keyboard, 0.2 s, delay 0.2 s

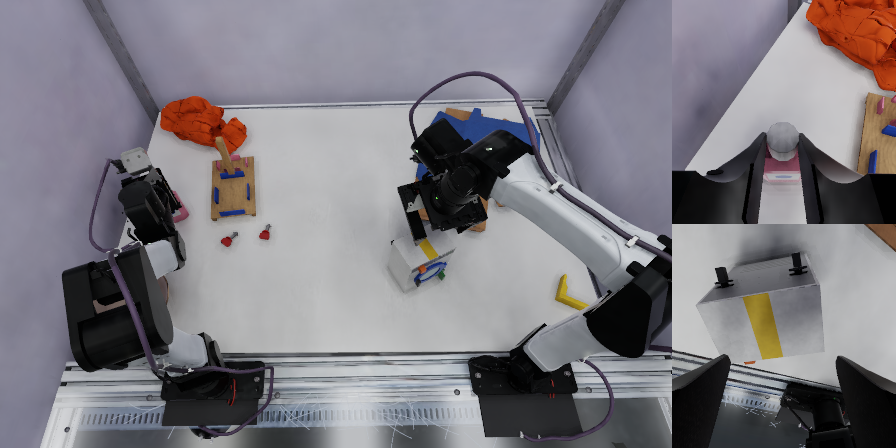R 181 677 375, -8 96 26, 96 0 29, 84. L -415 722 516, -42 22 88, 90 0 43, 25. Camera 855, -2 86 50, 100 2 0

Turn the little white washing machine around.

R> i1 q8 L> x25
